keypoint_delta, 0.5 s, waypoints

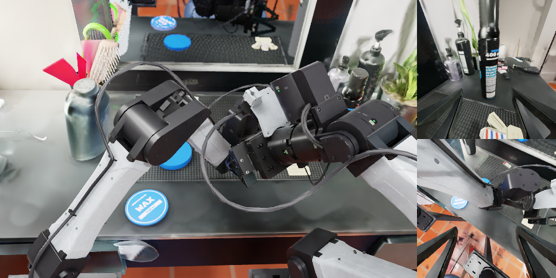R 101 481 419, -40 76 51, 79 0 61, 98. L 264 600 612, 94 2 33, 33 0 -94, 84. Camera 699, 4 73 68, 100 -5 0

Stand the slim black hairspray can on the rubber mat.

R500500500496500497504500503 L505490503498494499505494492
